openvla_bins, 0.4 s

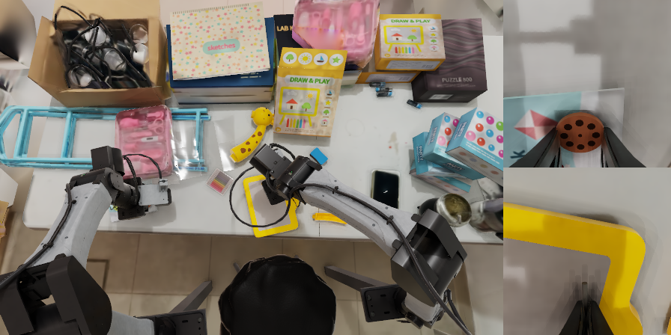R 80 59 770, -4 15 99, 91 -40 9, 5. L -309 102 771, 1 27 96, 20 94 -27, 29. Camera 789, 0 -25 -97

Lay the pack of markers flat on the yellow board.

127 127 126 128 127 128 104 128 128 128 127 127 128 103
